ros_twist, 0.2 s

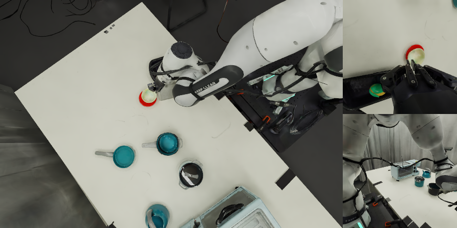R 518 -384 73, 31 -10 -95, 89 -33 32, 12. Camera 608 -155 869, -9 -11 -99, -78 62 0

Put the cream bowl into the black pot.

twist: {linear: {x: 0.000, y: 0.000, z: 0.000}, angular: {x: 0.00, y: 0.00, z: 0.00}}
gripper: {position: 0.013}
